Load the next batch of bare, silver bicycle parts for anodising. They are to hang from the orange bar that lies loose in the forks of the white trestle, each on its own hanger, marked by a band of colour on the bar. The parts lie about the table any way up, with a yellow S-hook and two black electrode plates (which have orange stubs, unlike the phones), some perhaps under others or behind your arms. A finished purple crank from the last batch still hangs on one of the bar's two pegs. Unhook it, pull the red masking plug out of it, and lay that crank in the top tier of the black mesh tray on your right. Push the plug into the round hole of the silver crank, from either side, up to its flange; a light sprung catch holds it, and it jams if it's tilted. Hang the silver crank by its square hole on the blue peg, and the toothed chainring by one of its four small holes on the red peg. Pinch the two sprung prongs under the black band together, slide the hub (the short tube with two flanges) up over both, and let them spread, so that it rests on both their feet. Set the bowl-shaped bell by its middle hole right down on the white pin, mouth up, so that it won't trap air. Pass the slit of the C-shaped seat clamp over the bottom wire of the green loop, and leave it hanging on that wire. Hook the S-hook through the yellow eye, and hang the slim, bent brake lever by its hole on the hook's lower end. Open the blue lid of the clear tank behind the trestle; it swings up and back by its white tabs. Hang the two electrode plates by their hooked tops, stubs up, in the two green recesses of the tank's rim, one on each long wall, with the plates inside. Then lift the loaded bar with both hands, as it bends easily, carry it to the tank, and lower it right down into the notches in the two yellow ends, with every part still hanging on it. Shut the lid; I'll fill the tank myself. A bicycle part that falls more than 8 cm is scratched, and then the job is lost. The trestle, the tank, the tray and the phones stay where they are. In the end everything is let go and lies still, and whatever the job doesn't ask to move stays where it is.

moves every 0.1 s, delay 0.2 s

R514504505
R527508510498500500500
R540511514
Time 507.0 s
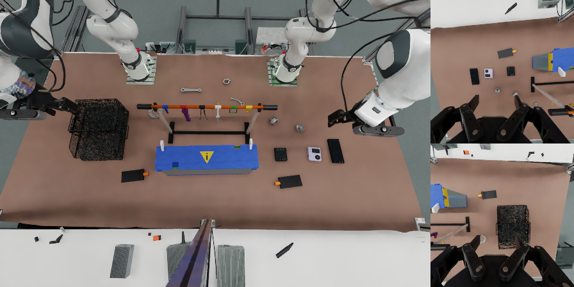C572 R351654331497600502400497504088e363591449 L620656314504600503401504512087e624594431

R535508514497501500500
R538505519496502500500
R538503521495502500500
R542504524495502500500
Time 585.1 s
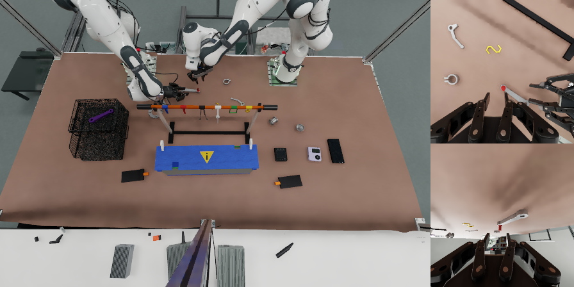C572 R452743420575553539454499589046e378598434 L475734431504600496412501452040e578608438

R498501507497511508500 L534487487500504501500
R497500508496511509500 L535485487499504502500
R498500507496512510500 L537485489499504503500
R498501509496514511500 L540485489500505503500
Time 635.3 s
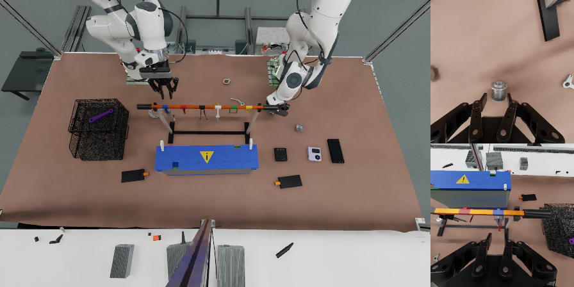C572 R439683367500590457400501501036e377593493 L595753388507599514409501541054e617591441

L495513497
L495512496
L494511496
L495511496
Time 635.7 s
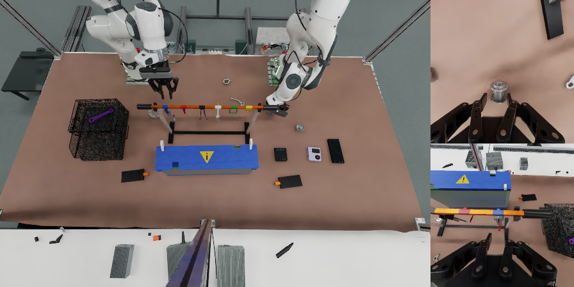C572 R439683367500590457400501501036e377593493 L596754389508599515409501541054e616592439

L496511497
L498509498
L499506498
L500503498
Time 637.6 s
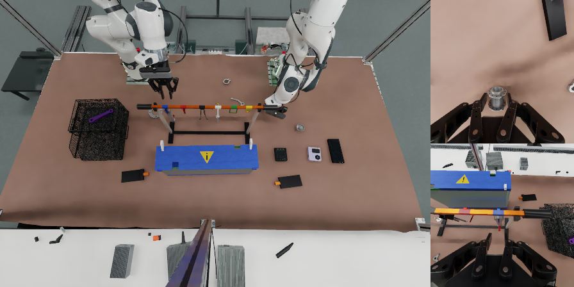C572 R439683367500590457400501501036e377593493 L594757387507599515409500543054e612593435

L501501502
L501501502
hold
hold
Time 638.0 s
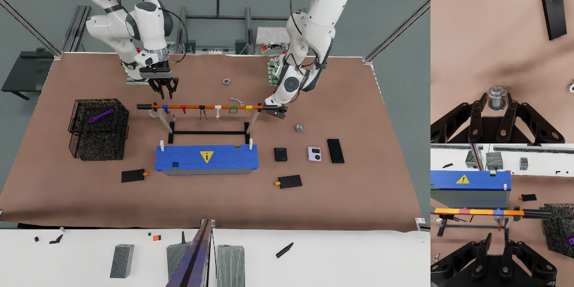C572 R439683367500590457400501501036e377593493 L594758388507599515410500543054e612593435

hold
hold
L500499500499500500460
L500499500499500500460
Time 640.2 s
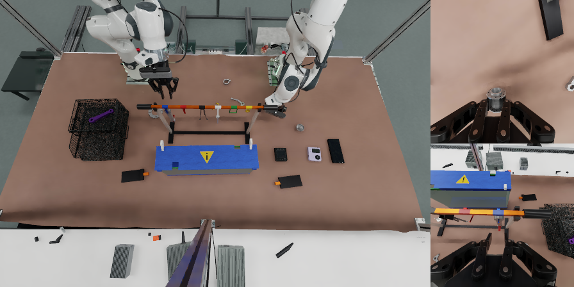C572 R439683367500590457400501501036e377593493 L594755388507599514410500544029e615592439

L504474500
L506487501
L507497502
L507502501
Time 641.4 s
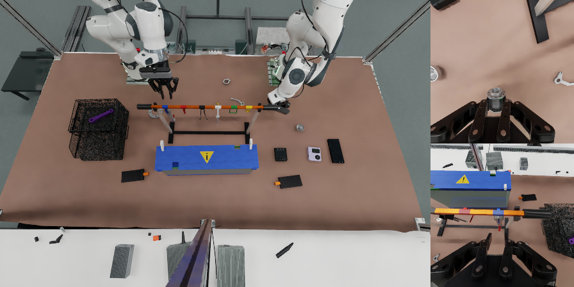C572 R439683367500590457400501501036e377593492 L595746388506599514409500543029e622589447

L499501499
L499501499
L499501499
L499501499
L499501499
R508500499507500500500 L485498494495499501490
R516500499513500500500 L471496488489498502490
R522498497516500500500 L463494485486498502490
R533498492519500498500 L456492485484498503490
R540499489521500498500 L454491486483497504490
R540500487520500498500 L458492487483497505490
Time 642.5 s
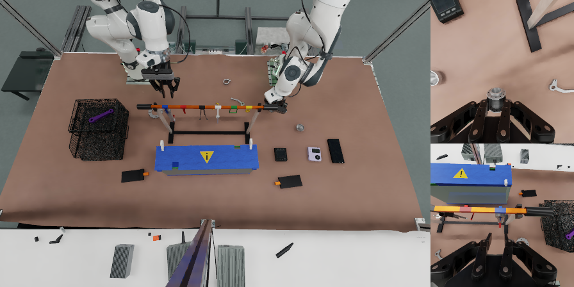C572 R442682369498595468400498502036e377591485 L586745384505600503409504541029e621589448

R546499484515500498514 L460492488484497505490
R551499483509500498514 L462493489485497505490
R555497485506500498514 L463494488485497505490
R545496490504500498500 L472496490489498504490
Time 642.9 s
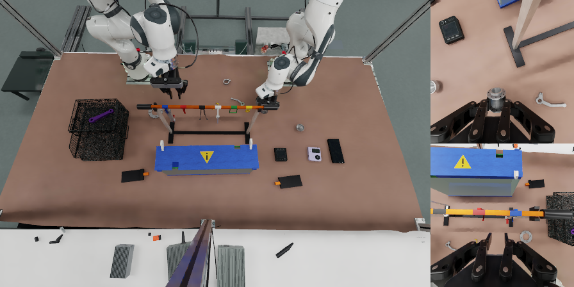C572 R452682366498599483400499502048e378590468 L573741380502599486408508537029e619589449

R544495490497500498500 L468496486488497504490
R543493489490500498500 L463496483486497505490
R542493491487499498500 L459495481486497505490
R543493495484499497500 L453496481485497506490
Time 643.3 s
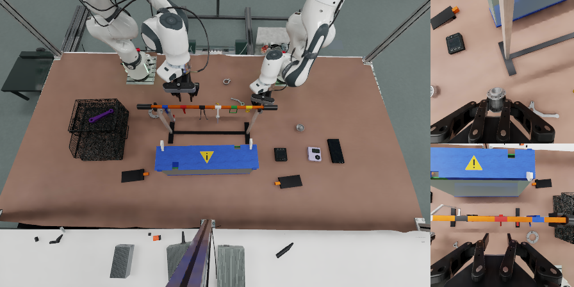C572 R464682363497598482400498503050e379591456 L565739378501596471406511534029e617590448

R540494496482498497500 L450496481485497506490
R535494495483499497500 L454497482486497505490
R531496496483498497500 L452496482486497504490
R529498497482498497500 L450495482485497503490
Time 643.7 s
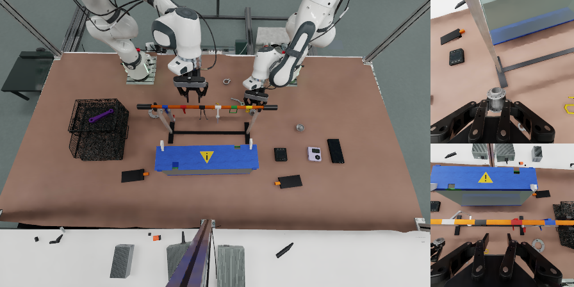C572 R474680360497593464400498504050e380592452 L553736373496589455405511529029e613591445

R526499498483498497500 L453495484486498503490
R519501501489498497500 L451495485485498503490
R513501503495498497500 L450495485485497504490
R509500502499498497500 L454496486486497503490
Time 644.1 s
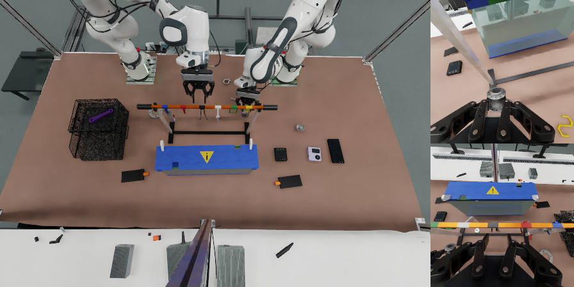C572 R480680359497586448400499504050e381592451 L540733368495580441404512524029e607593442

R507499501499498498500 L452497486485498504490
R506499501499498498500 L451497486485498503490
R506499501499498498500 L455499487486498503490
R505500502 L453499487486497503490
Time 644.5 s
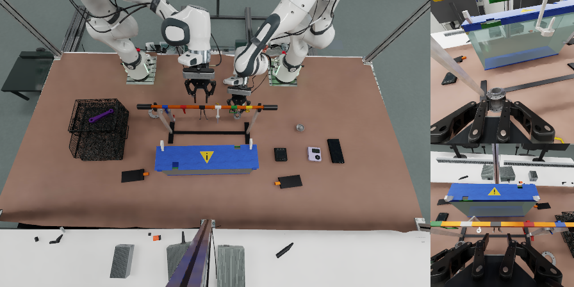C572 R480680359498585447400499503050e382592451 L528730363494568427403512519029e600595440

R503500502 L452499486485497503490
L455500487486497503490
L453500487485497503490
R498500499 L452500487485497503490
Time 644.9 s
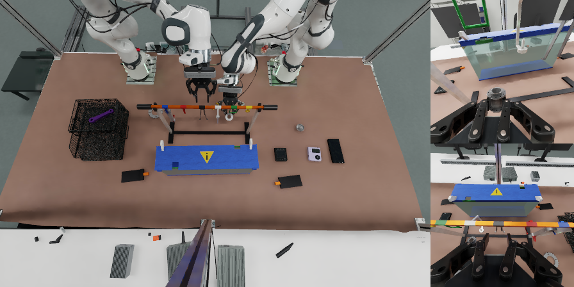C572 R482680359500585447400501502050e382592451 L515726359494555416402511514029e592600437

R498500498 L455501487486497503490
L454501487486497503490
L456501486486497503490
L459501487487497503490
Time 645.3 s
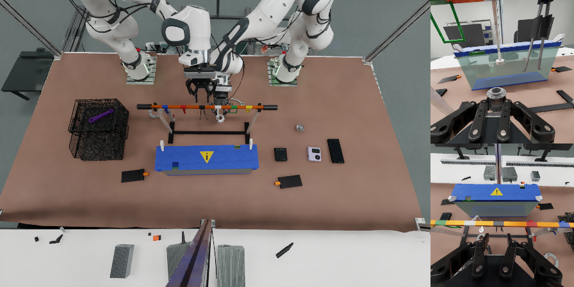C572 R482680359500585447400501502050e382592451 L502723355495539408401509509029e582607434

L469504490491498502490
L474505491493498501490
L479504491493498501490
L481503491494498500490
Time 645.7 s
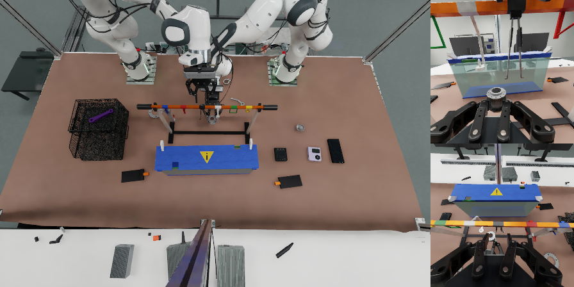C572 R482680359500585447400501502050e381592451 L492722353495527404400507507029e574614432

L483503493494498500490
L486504494495498500490
L488505495496498500490
L490505495497498500490
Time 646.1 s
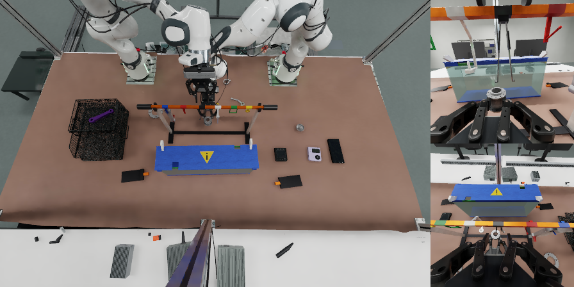C572 R482680359500585447400501502050e381592451 L486720351496520402400506505029e569619432

L490505495497498500490
L491505495497499500490
L493505496
L496507498
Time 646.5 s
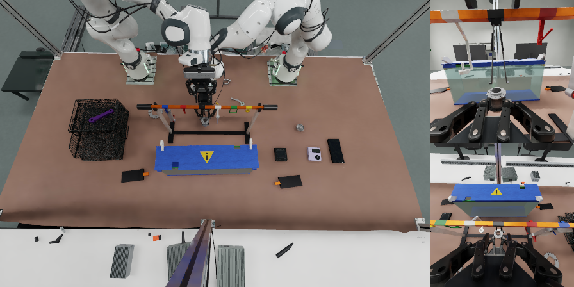C572 R482680359500585447400501502050e381592451 L483720350497516401400505504029e567622432

L498507498
L500506499
L501506499
L501506499
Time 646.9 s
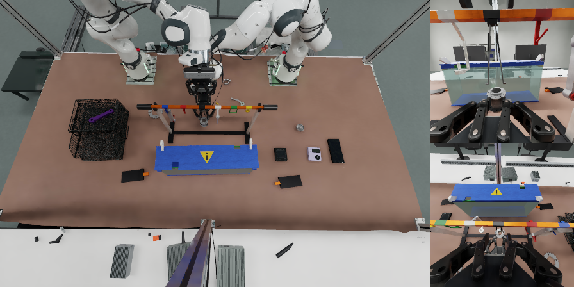C572 R482680359500585447400501502050e381592451 L482720349497515401400504504029e566623431

L501506499
L501505499
L501504499
L500502500
hold
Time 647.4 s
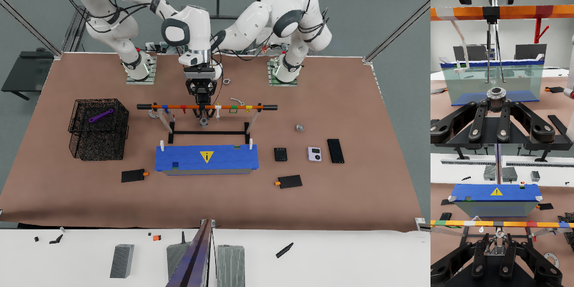C572 R482680359500585447400501502050e381592451 L482721349497515401400505503029e565624431

hold
hold
hold
hold
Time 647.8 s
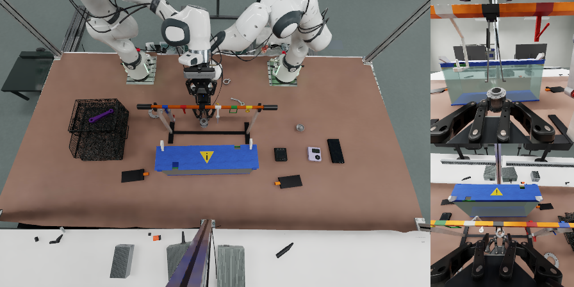C572 R482680359500585447400501502050e381592451 L482722349497515401400504503029e565624431

hold
R500508495
R500515491
R500521488
R502525488
R506524490503500499500
R508522492504500499500
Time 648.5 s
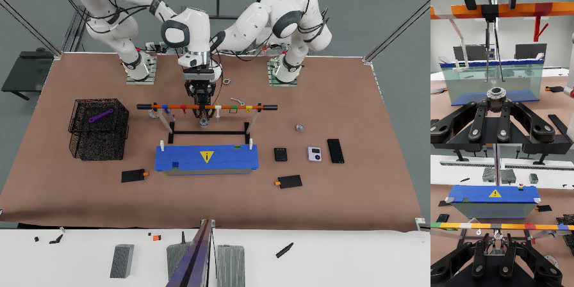C572 R480682356498583445400499502050e381593450 L482722349497515401400505503029e565624431

R509519494503500498500
R511516494503500498500
R511514494502500498500
R511514494
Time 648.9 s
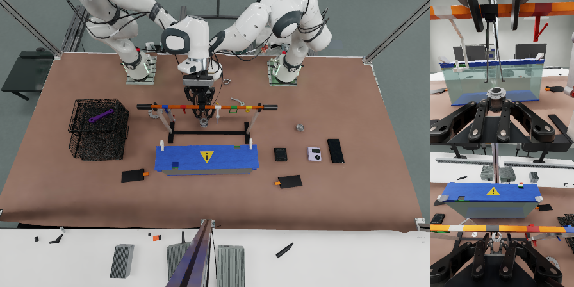C572 R479687354497584446400499503050e382594446 L482722349497515401400505503029e565624431

R512513494502499498500
R512511495503499498500
R512509496503500498500
R511507497502500498500
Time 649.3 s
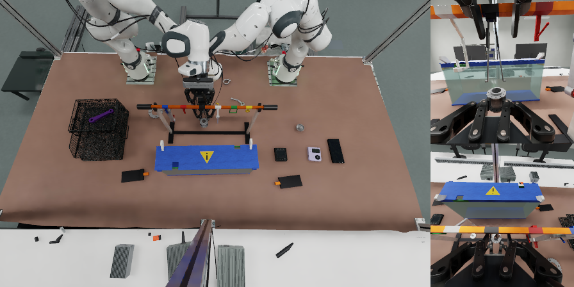C572 R479689353497584446400499503050e382594444 L482722349498515401400505503029e565624431

R511506498
R511506499
R510506499
R509506498
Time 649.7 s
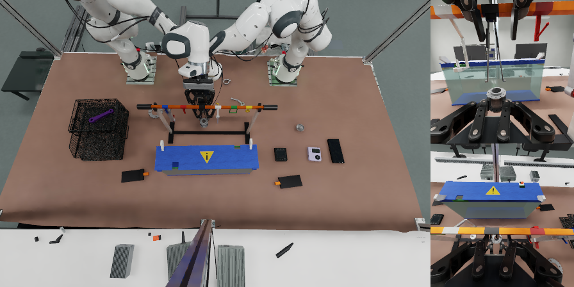C572 R479689353498584446400499503050e382595443 L482722349498515401400505503029e565624431

R507504498
R504503498
hold
hold
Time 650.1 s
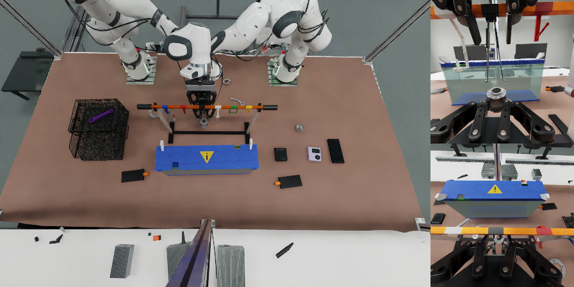C572 R482691352499585447400501503050e383596441 L482722349498515401400505503029e565624431

R498497501
R498497501
R498497501
R497498501
R497498501
R497498501
R497498501
R497498501
R497500500
R497502498
R497502498
R497502499
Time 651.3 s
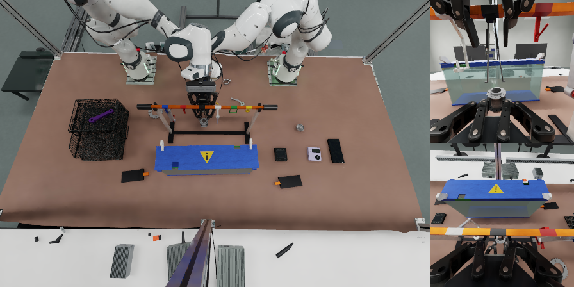C572 R482691352499585447400501502050e383596440 L482721349498515401400505503029e565624431

R497502500
R498502500
R498502500
R498502500
R498502500
R498502501
R499502501
R499502501
hold
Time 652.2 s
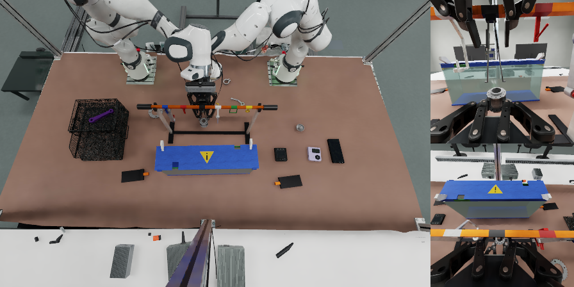C572 R482691351499585447400500503050e383596440 L482721349498515401400505503029e565624431

hold
hold
hold
R500499500500500500460
R500499500500500500460
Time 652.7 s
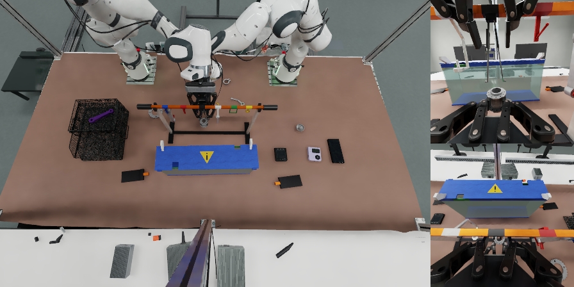C572 R481692352499585447400500503050e383596440 L482722349498515401400505503029e565624431

R500499500500500500460
R500499500500500500467
R500499500500500500483
R500499500500500500488
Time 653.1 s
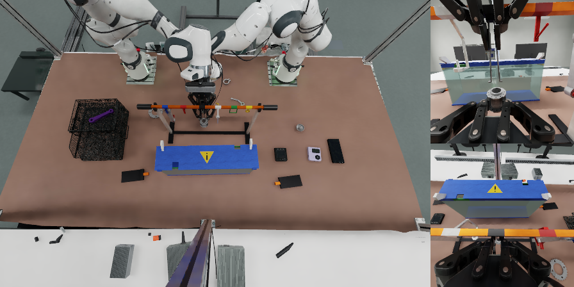C572 R481692352499585447400500503013e383596440 L482721349498515401400505503029e565624431

R500499500500500500488
R500499500500500500488
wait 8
L500498496498500500490
L500495492495500501490
L500492489493500502490
L498491487492501503490
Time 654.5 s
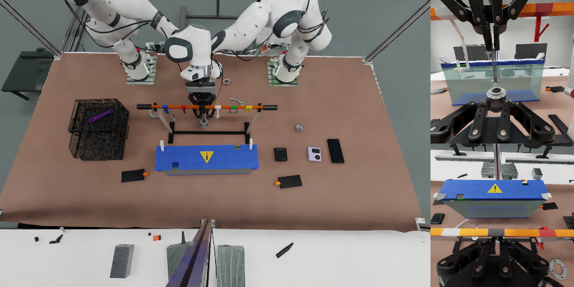C572 R481692352499585447400500503013e383596440 L483721349498515401400505502029e565624431

L496494489493502503490
L494497492495502503490
L494500494496502502490
L493501496497502502490
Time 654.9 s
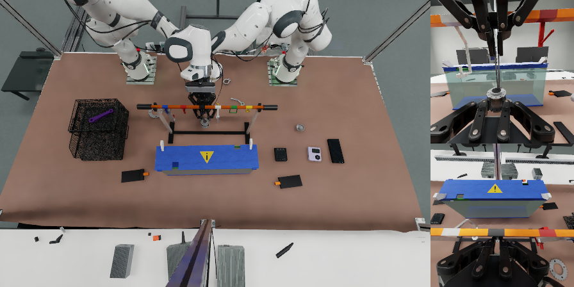C572 R481692352499585447400500503013e383596440 L484718346500511401400505501029e565624431

L493501496497502502490
L493501496497502502490
L494502496497502502490
L495504498
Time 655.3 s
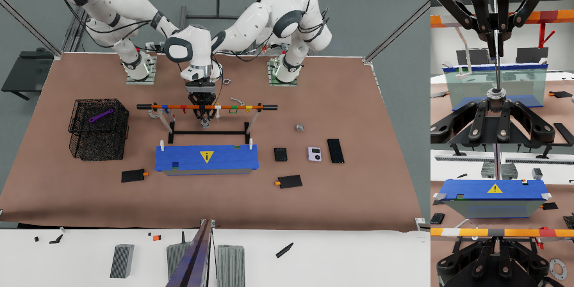C572 R481692352499585447400500503013e383596440 L483718346499510400400504502029e565624431

L495505499
L496504501
L496501501
L497499500
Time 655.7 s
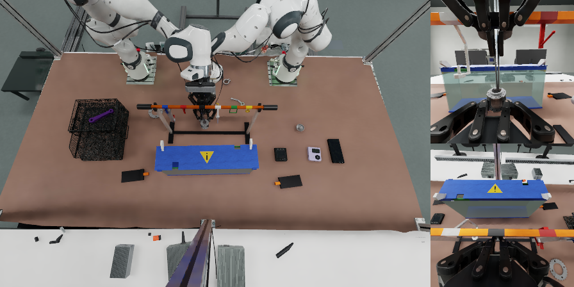C572 R481692352499585447400500503013e383596440 L483719345497508400400503503029e564625431

L498498499
L500499498
hold
hold
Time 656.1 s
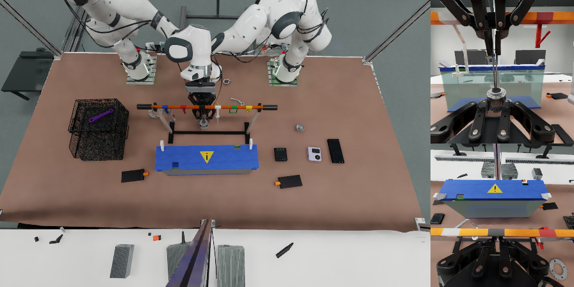C572 R481692352499585447400500503013e383596440 L482718346497507400400503503029e564626431

hold
L501498501
L501495501
L501495501
L501495501
L501496501
L501496501
L501496501
L501496501
L502497502
L502497502
L502497502
L502498502
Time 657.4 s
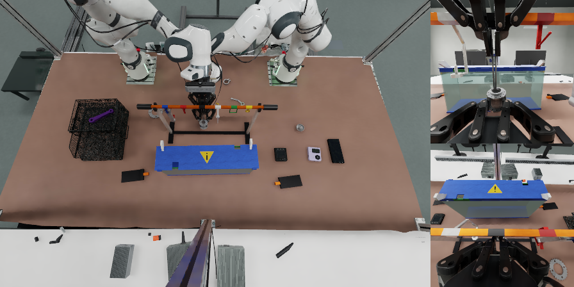C572 R481692352499585447400500503013e383596440 L482718345497507400400502503029e564626431

L502500502
L503501502
L504502502
L504502501
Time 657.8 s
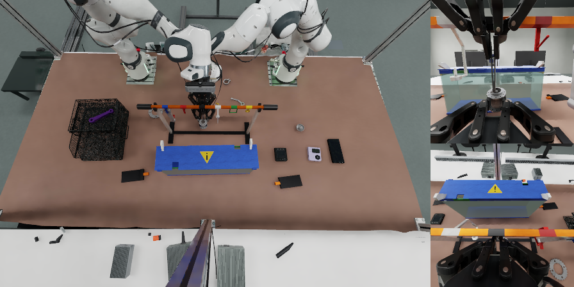C572 R481692352499585447400500503013e383596440 L481717345497507400400503503029e564625431

L503502500
hold
hold
hold
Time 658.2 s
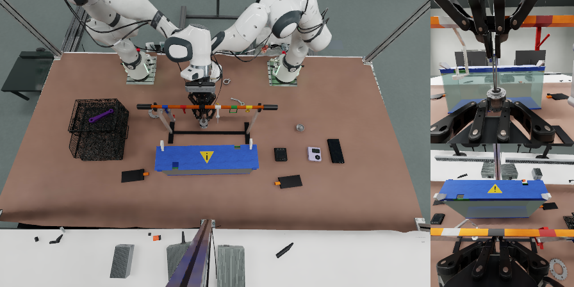C572 R481692352499585447400500503012e383596440 L482717346497507400400504503029e564625431

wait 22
L499497500
L499494500
L499494500
L500495500
L500497501
hold
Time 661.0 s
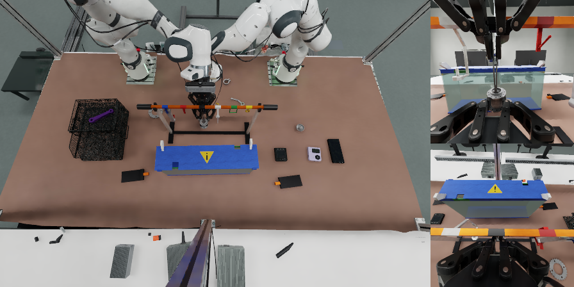C572 R481692352499585447400500503012e383596440 L482716345497508400400503503029e565624431

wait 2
L501496501
L501494501
L501494501
L501495501
L501495501
L501495501
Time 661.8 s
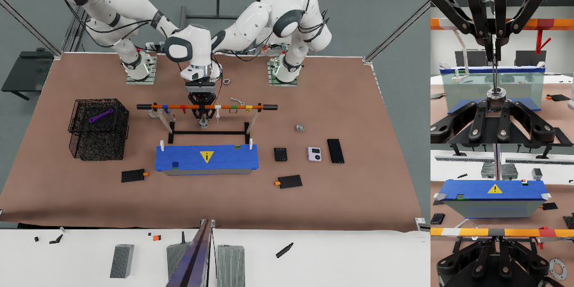C572 R481692352499585447400500503012e383596440 L482716345497508400400502503029e565624431

L501495501
L501495501
L501495501
L501495501
L501496501
R500502500 L500496501
R499503500 L500497501
R499503500 L499497501
